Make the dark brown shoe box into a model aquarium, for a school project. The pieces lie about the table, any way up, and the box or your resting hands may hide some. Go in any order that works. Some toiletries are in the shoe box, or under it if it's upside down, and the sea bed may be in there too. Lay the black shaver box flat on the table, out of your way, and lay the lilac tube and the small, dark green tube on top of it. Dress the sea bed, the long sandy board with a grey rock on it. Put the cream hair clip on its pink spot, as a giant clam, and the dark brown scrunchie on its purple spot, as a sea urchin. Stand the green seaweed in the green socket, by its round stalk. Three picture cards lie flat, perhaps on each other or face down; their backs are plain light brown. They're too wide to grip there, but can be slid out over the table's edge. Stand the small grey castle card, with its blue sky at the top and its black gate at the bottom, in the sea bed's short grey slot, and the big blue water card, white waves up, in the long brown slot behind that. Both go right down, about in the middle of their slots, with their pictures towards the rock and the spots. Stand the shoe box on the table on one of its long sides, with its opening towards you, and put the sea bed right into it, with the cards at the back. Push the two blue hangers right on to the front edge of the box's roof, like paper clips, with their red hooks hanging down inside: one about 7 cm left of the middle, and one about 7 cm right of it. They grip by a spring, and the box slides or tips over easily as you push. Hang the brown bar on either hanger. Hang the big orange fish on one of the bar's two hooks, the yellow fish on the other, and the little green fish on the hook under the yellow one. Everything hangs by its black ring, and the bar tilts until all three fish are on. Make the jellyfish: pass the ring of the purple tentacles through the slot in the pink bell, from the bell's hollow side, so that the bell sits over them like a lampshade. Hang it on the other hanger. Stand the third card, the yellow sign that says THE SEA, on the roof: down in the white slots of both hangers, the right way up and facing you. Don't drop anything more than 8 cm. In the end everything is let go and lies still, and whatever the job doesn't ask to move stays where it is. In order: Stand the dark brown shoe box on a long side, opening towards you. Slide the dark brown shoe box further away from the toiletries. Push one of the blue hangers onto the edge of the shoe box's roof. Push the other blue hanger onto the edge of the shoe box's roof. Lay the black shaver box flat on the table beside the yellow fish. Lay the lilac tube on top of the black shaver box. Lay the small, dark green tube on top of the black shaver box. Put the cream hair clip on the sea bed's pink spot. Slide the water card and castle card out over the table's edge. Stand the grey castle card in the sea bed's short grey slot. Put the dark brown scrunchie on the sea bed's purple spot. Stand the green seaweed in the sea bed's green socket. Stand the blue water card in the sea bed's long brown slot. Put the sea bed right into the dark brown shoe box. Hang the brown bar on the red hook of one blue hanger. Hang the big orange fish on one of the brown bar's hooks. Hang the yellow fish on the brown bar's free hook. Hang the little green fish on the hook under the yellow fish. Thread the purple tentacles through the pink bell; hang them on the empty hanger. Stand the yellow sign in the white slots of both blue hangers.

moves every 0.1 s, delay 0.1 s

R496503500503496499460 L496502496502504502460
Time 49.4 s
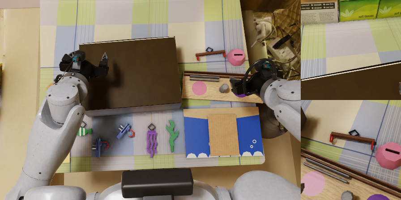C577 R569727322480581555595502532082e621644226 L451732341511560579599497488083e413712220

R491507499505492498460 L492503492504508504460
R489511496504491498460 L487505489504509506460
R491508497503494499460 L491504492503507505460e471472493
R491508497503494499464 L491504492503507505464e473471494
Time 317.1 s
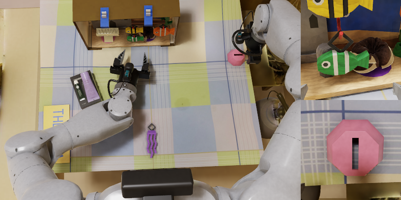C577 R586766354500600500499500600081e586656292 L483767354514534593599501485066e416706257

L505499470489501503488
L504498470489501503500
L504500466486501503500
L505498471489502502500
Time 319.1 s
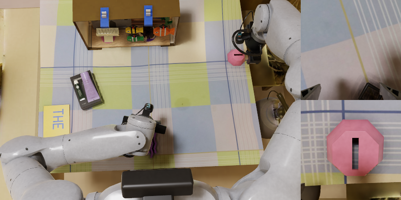C577 R586766354500600500499500600081e586656292 L494769289505596529597502475049e414705255

L505498470489501503500e507482534
L504497477491502503500
L502498490496502502500
L501499491496501502500e505488518
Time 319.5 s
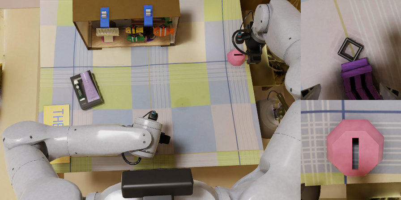C577 R586766354500600500499500600081e586656292 L496768278503599514596501474049e416701264

L501500486494501502500e506486519
L501498491496501502500
L501499491497501501500
L501500492497501501500e505489514
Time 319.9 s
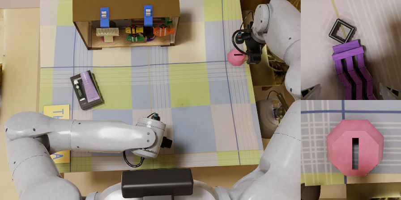C577 R586766354500600500499500600081e586656292 L497768273501600507596501473049e418698270

L500500492497501501500e506485518
L500499497498501502500
L500499495
L500499494498500501500e505487513
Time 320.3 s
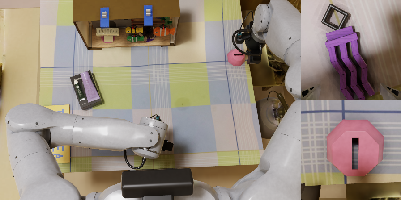C577 R586766354500600500499500600081e586656292 L498768270500600502596501472049e420694274

L500499495e505483516
hold
hold
hold
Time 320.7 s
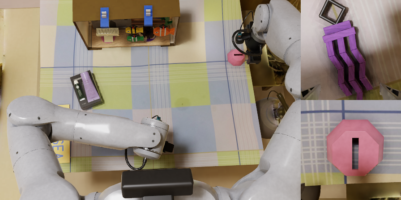C577 R586766354500600500499500600081e586656292 L498768268499600501596501472049e422691278

hold
L501511500
L502522501
L500524500e508496507
L499521500e508492510
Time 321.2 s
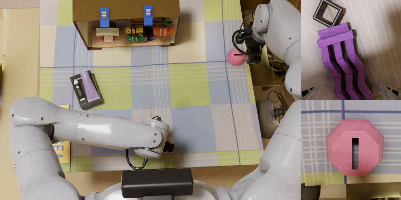C577 R586766354500600500499500600081e586656292 L499773268500600500596500472049e423692278

L498515503
L498511502
L499506501500500500460
L499502500499500500460e502496503
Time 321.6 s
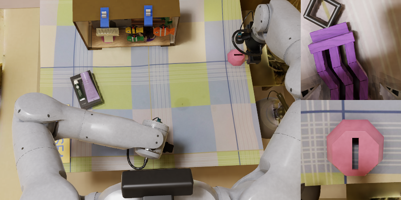C577 R586766354500600500499500600081e586656292 L499779269499600501596501472042e425690280

L499501500500500500466e502496504
L499501501500500501470
L499500501500500501470
L499500501500500500470
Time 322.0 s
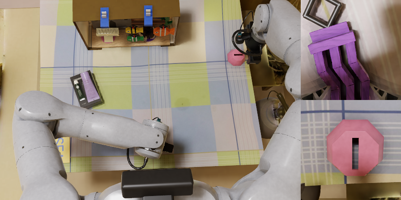C577 R586766354500600500499500600081e586656292 L499779268499600500596501472030e425689281

L499495501
L499490501
L500482501
L500477502e502481512
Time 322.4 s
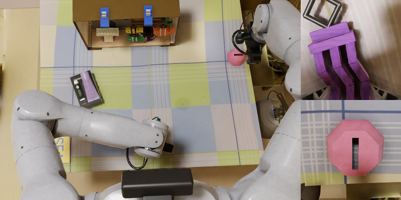C577 R586766354500600500499500600081e586656292 L498776268499600499596501472030e425688281

L501485502e503484511
L500495504
hold
hold
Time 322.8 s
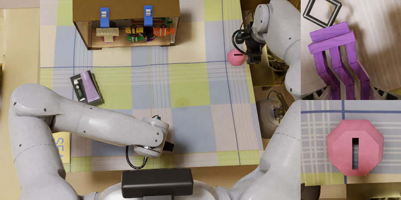C577 R586766354500600500499500600081e586656292 L498772269499600500596501472030e425684284

hold
R496504501
R492508501
R489511501
R489511501
R491512500500499500500
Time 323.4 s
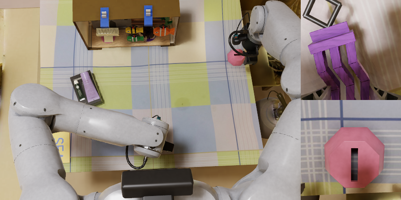C577 R583769354500600500499500600081e584658293 L498772269499600500596501472030e425684284

R493514500
R495515500
R496510500
R497510500
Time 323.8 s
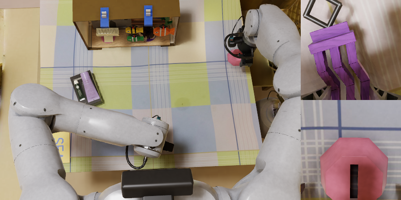C577 R581774354500600500499500600081e582662293 L498772269499600500596501472030e425684284

R498511501
R498512500
R498510500
R498509500
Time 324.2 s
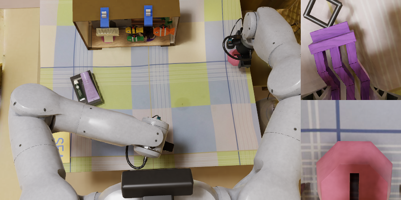C577 R581778354500600500499500600081e580665294 L498772269499600500596501472030e425684284

R498505500500499500475
R498502500500499500475
R499500501500500500487
R499500501500500500492
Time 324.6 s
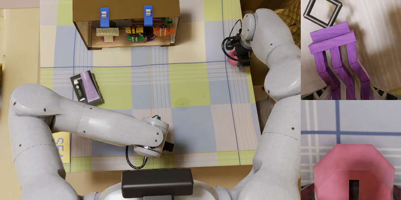C577 R581780354500600500498500600065e579667294 L498772269499600500596501472030e425684284

R499500500500500500492
R498500500500500500492
R499495500
R499489501
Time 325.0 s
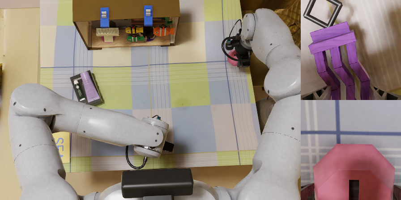C577 R581779354500600500498500600065e580666294 L498772269499600500596501472030e425684284

R501479501
R502472501
R502480502
R501492502
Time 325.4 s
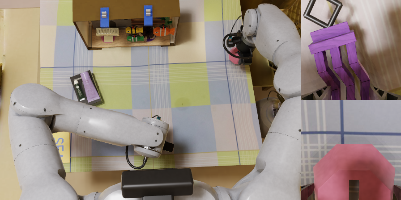C577 R580772354500600500498500600065e582660293 L498772269499600500596501472030e425684284

R501500499
hold
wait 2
R496497498 L501499505503501500490
R491494497 L501498509506501500490
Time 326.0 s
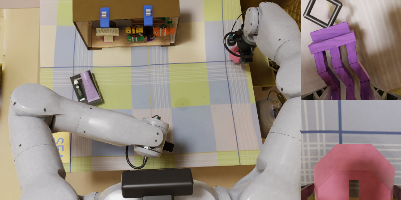C577 R580771354500600500499500600065e583659293 L498772269499600501596501472030e425684284

R487492498500501501490 L500497511507501500490
R487491498 L500497511506502499490e506485509
R487491498501502502490 L500497513506502499490e507482511
R486491499 L499497514507502500490
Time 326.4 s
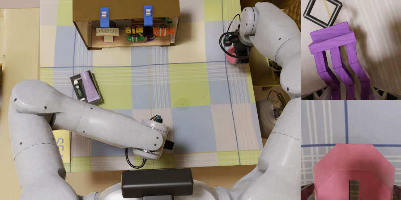C577 R576768353499600500500500600065e584656293 L499771273500600509595502470030e426681286

R492494499 L500498508505501500490
R491494499 L500498507504501500490
R489493498500501501490 L500498511506501500490e507488507
R486492499500502501490 L500497512507501500490e509485508
